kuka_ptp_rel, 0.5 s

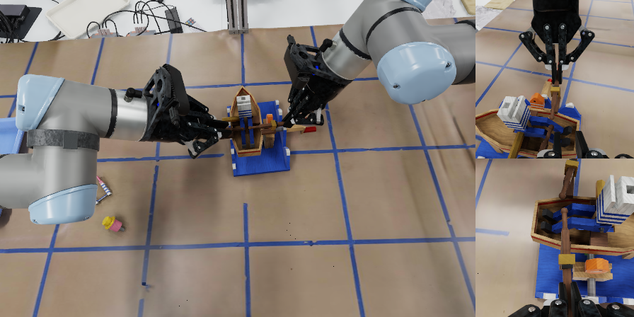R joints 91 -70 96 -109 -63 -98, 560 -109 153, -14 44 -89, 99 15 -8, 8. L joints -91 -98 -121 -31 43 65, 512 33 213, 21 -74 -64, -96 -27 0, 18. Camera 226 -16 698, 41 4 -91, -2 -100 -5

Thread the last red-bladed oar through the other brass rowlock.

R: PTP_REL {A1 0.08, A2 -0.12, A3 -0.03, A4 -0.02, A5 -0.01, A6 0.08}
R: GRIP(21.8)
L: GRIP(17.9)
